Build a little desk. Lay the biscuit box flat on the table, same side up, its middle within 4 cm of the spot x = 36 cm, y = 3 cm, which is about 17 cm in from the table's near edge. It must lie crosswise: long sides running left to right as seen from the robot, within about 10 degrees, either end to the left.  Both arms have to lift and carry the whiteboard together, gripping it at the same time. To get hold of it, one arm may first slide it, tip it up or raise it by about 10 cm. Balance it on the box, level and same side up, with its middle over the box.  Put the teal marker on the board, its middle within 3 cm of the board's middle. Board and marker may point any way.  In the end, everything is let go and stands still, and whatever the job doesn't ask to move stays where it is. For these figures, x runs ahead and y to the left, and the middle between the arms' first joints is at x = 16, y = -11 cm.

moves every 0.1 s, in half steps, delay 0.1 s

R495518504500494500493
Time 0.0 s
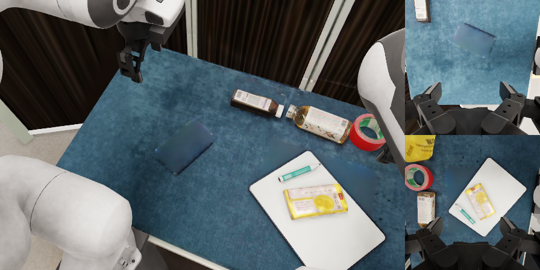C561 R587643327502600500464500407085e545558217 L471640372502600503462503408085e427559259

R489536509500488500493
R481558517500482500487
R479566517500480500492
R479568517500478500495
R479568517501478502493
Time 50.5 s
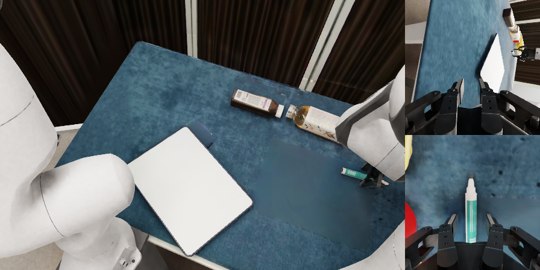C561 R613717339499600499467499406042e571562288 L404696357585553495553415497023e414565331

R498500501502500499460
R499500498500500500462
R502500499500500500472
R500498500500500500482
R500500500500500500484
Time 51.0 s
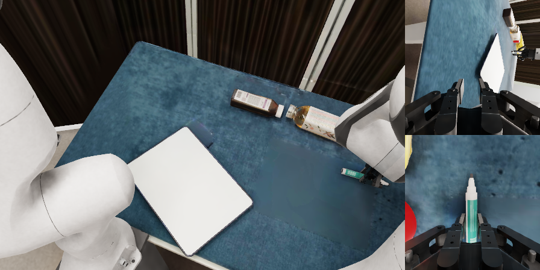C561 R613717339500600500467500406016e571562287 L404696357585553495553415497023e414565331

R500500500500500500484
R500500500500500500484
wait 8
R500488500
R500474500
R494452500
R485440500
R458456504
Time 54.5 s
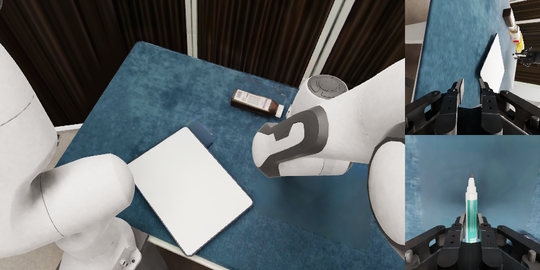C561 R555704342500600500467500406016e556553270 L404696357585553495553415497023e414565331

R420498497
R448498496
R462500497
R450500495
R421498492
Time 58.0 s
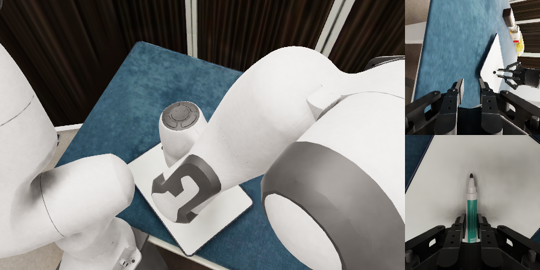C561 R490711332500600500467500406016e536559279 L404696357585553495553415497023e414565331

hold
R499502498500500500529
R500500500500500500529
R500498500500500500528
R500496500500500500519
R502476499500500500509
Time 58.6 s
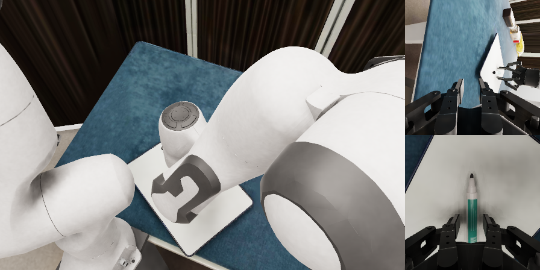C561 R490711332500600500467500406045e537558277 L404696357585553495553415497023e414565331

R504458498
R520432500
R538424502
R559424506
R565428505
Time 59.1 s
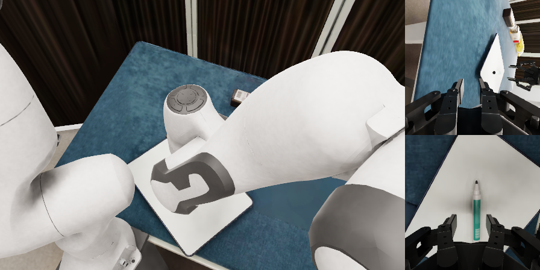C561 R497695334500600501467500406045e544554267 L404696357585553495553415497023e414565331

R552450504
R534466503
R513488499
R503496497
hold
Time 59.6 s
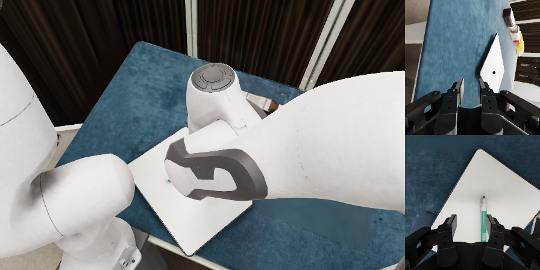C561 R504688335500600500467500406045e551551257 L404696357585553495553415497023e414565331

hold
hold
hold
hold
hold
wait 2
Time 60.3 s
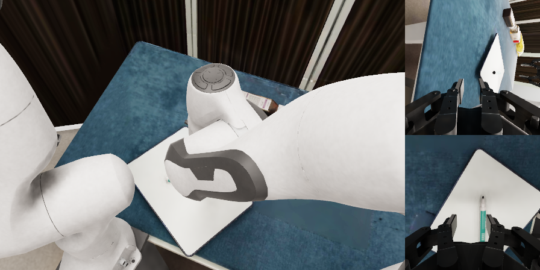C561 R504688334500600500467500406045e551551256 L404696357585553495553415497023e414565331

hold
hold
hold
hold
hold
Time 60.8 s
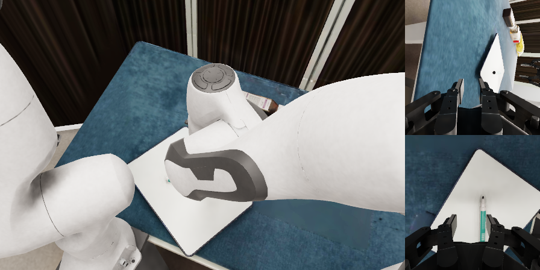C561 R504688334500600500467500406045e551551256 L404696357585553495553415497023e414565331

done
